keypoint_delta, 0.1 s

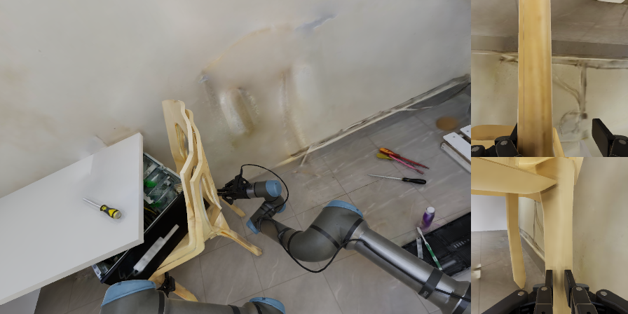R -478 1034 732, -96 12 23, 23 -8 97, 17. L -769 1053 358, -38 23 89, -92 2 -40, 77. Camera 1349, -27 71 65, 94 35 0

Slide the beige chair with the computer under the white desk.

R494499496500500504498501496 L490499500503499501495501497
